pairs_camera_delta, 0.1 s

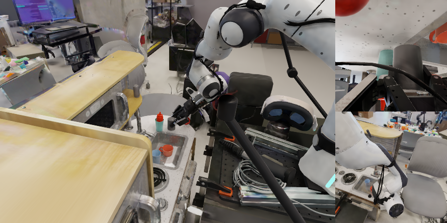R 19 61 1104, -74 63 23, 19 52 -83, 43. Camera 747, 0 -86 -52

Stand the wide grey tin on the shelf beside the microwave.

position x=+5 y=-39 z=-48 rotation rx=-1.1 ry=-0.8 rz=+0.5 grip=-40
